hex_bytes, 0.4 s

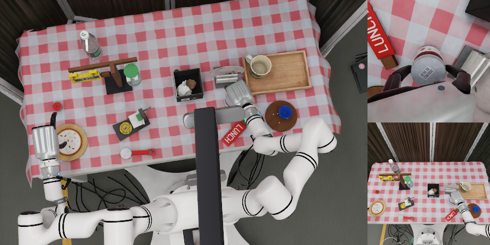R 193 1748 391, 0 100 0, -46 0 89, 57, tips 2 62 131, 4 138 138, -8 89 82, -26 88 79, -46 93 78. L -440 1599 255, 17 81 56, -21 -52 83, 103, tips -4 36 131, -5 155 139, 9 85 83, 27 86 78, 45 93 75. Camera 1814, 0 99 17, 100 0 0

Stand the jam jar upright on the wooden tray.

74F7FC4768997A0800E30800800800800800800800800800800800800800800800800800800800800800000800800800800800800800800800800800800800800800
